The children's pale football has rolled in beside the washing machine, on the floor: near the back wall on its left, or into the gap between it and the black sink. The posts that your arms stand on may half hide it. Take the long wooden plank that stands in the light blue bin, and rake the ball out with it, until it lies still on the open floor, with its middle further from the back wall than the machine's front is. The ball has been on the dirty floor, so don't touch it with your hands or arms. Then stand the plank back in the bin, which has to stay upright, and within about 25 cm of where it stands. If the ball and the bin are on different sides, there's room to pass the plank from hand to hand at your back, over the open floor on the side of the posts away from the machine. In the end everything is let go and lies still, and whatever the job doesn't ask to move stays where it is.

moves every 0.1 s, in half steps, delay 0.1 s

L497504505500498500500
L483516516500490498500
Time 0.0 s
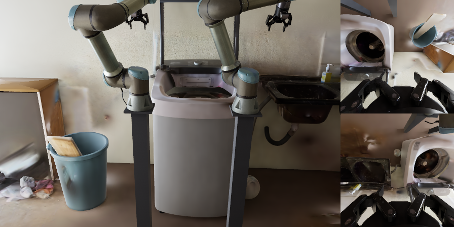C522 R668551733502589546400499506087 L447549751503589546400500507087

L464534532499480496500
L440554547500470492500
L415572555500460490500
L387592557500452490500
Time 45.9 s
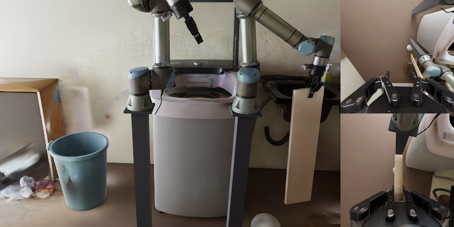C522 R695629638487599500487499599021 L531543554552586496508500600065

R471436314496490499490
R451436318496490501490
R433436328496492503490
R419438341495492505490
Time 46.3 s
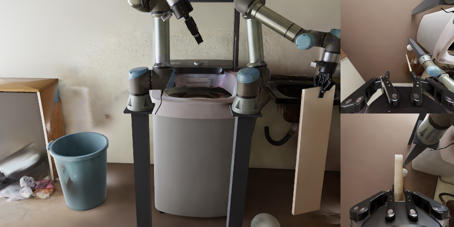C522 R689618605487599497481501598021 L531543554552586496508500600065

R408438356497492507490
R403440371497492507490
R398442387499492506490
R398448403497494507490
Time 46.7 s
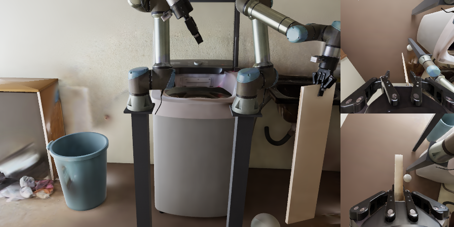C522 R673607579483598494476502597021 L531543554552586496508500600065

R401452419499494506490
R411458435499496506490
R422462449501496506490
R435470463
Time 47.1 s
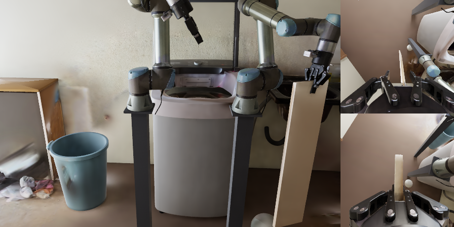C522 R655599565480598493472501596021 L531543554552586496508500600065

R450476474501498504490
R468484484
R486492493
R495496497
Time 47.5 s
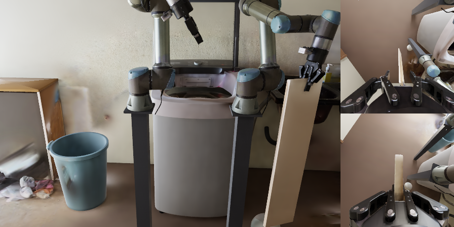C522 R647595561478597494471499596021 L531543554552586496508500600065

hold
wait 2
R492496493
R474488481500504500490
R443478463500508500490
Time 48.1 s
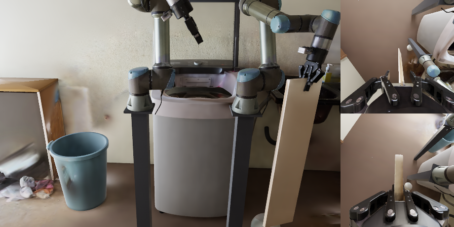C522 R646595560478597494472500596021 L531543554552586496508500600065

R411468447500512500490
R380462437500514498490
R354456437500518498490
R329450444500520498490
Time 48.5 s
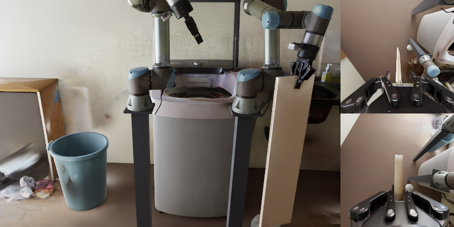C522 R629589550478597495479500598021 L531543554552586496508500600065

R313444458500520500490
R302444474500520500490
R298444494500522500490
R304446513500522500490
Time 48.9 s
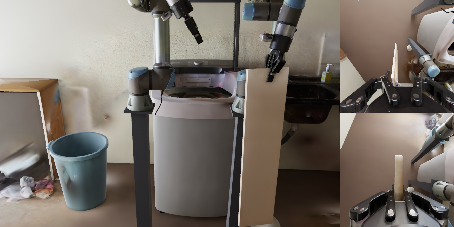C522 R595579543478597498492500600021 L531543554552586496508500600065

R318450528500520502490
R341456540500516502490
R368462542502514502490
R402470537502510500490
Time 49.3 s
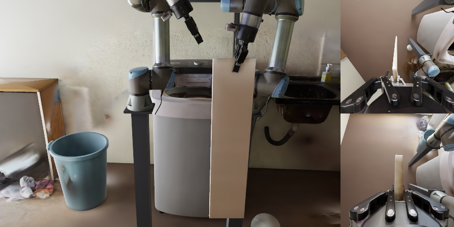C522 R563570548477597501504500600021 L531543554552586496508500600065

R439482523500506500490
R474494512
R496498501
hold
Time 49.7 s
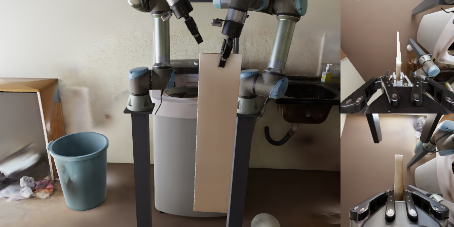C522 R552566552477597502508500600021 L531543554552586496508500600065

hold
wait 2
L507512496
L527544490499500496500
L550584487498500492500
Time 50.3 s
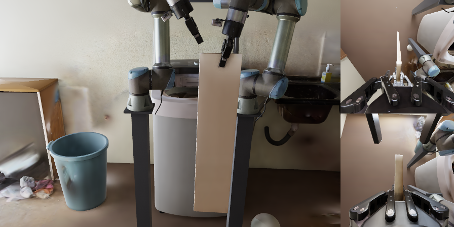C522 R552566552477597502508500600021 L532544553552585496508500600065

L566608492498500490500
L564604503500500492500
L546576507501500494500
L522536506
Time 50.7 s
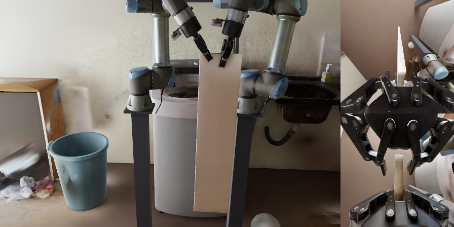C522 R552566552477597502508500600021 L542562553556583495508500600065

L506510501
hold
hold
hold
L500500500500500500460
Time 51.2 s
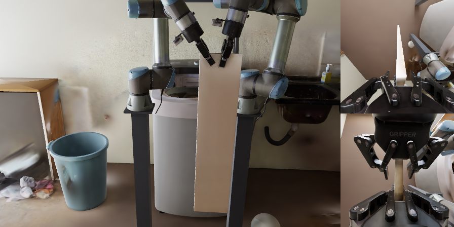C522 R552566552477597502508500600021 L544565553557582495508500600065

L500500500500500500460
L500500500500500500460
L500500500500500500460
L500500500500500500466
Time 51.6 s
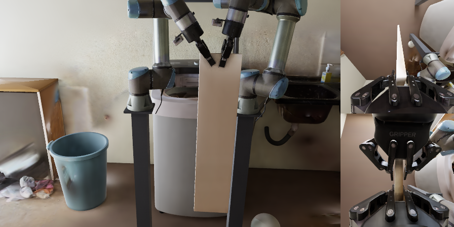C522 R552566552477597502508500600021 L544565553557582495508500600029

L500500500500500500476
L500500500500500500479
L500500500500500500479
L500500500500500500478
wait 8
R498502500500500502540 L500500500500500502490
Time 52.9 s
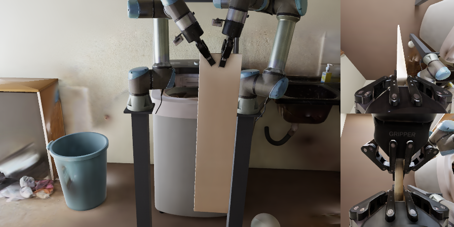C522 R553566552477597502508500600021 L544565553557582495508500600021

R498502500501500506540 L500500500501500506490
R498504500502500510540 L500502502502500510490
R500510502502500512535 L500498500501500512490
R500508502502500508522 L500498498500500508490
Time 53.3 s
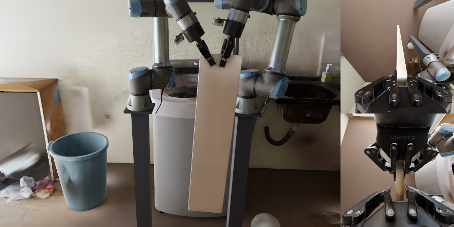C522 R552566552472596502508500600050 L544565553553584496508499600021

R499508504502500508510 L500496498500500508490
R499506504504500507500 L500496498500500508490
R501508504503500505500 L500496498499498506490
R500506502 L500496498
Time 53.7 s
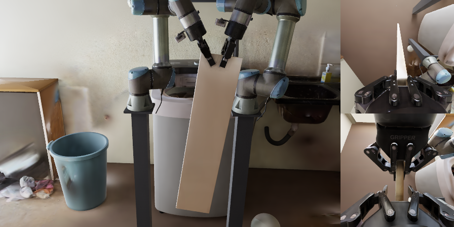C522 R552567552467594502507500600066 L544565553548587497508499600021

R500506502
R500506502 L502496498
R500506502 L500496498
R500504502
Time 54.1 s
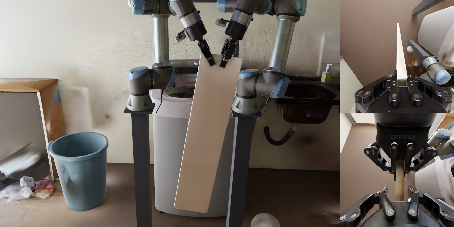C522 R552567552467594503507500600066 L544565553548588497507499600021

hold
hold
R508476500
R516454499
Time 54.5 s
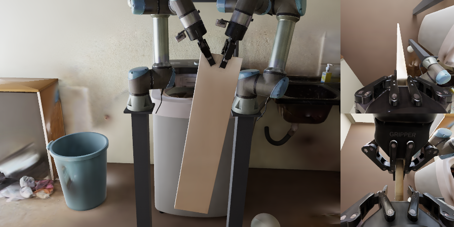C522 R552567552467594503507499600066 L544565553548588497507500600021

R528418498
R536400496
R534400497
R530418498
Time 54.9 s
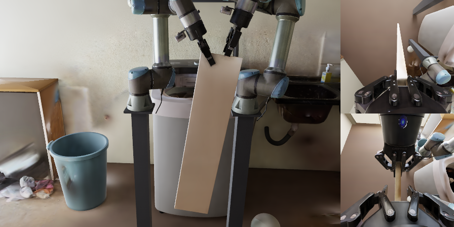C522 R557553552467594503508499600066 L544565553548588497507500600021

R514456499
R508482498
R500500500
hold
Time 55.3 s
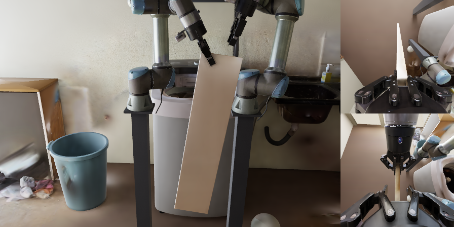C522 R560545552467594503507499600066 L544565553548588497507500600021

hold
L495500497
L477500487500504500490
L447498472500508502490
L416496459500512502490
L386496453501514504490
L360494448499518504490
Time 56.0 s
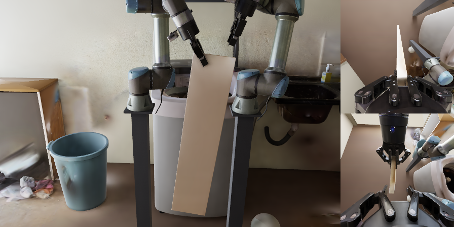C522 R560545552467594503508499600066 L533564548547588495512500599021

L338494450499520504490
L317492457501522504490
L302492470503524504490
L290488485502526502490
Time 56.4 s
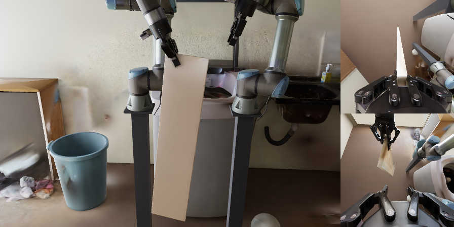C522 R560545552467594503508499600066 L503563539544589489525500597021

L286488502500528502490
L284486521500528502490
L286486541502530502490
L294486562502530500490
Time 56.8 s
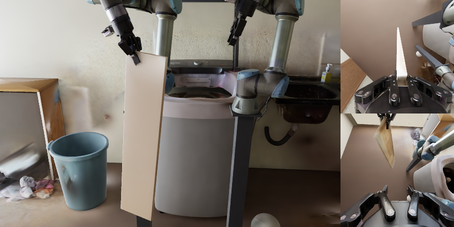C522 R560545552467594503507499600066 L464560540540590482541500591021

L308486577502530498490
L325486590500530498490
L339486601500528498490
L359484607497528496490
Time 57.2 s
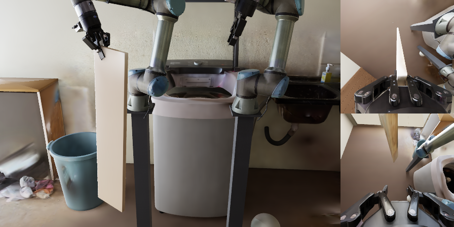C522 R560545552467594503507499600066 L429558554537589475558499581021

L380484611497526496490
L400486609497526496490
L419486603497524496490
L434488596497522496490
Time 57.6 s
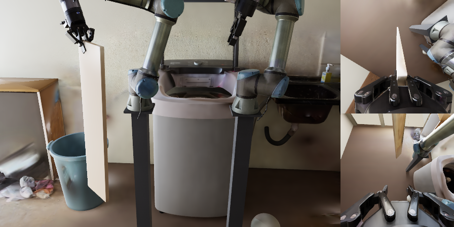C522 R560545552467594503507499600066 L407555574534588467571499570021

L448488584497520496490
L462490571498516498490
L473492557498512498490
L482494543498508498490
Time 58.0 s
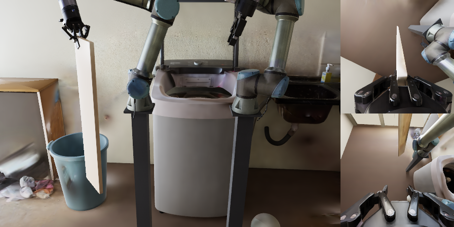C522 R560545552467594503507499600066 L398552589530587461579500561021

L489498527498506498490
L496500511
hold
hold
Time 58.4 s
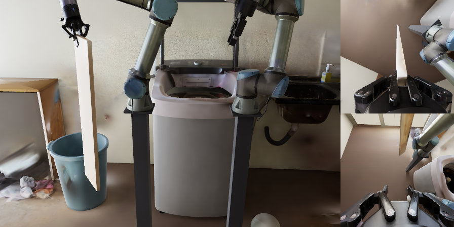C522 R560545552467594503507499600066 L396551593529586459581500559021

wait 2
L493502504500502500490
L470500512502512500490
L436500528504526501490
L402498547508542500490
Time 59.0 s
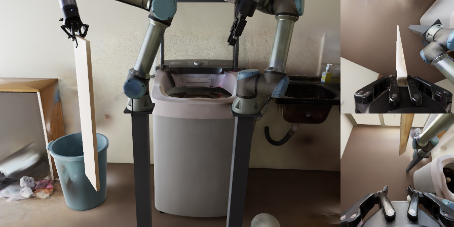C522 R560545552467594503507499600066 L393552595528587458583500555021

L376498569511554502490
L354496592511564502490
L337496620511574502490
L329494649509582502490
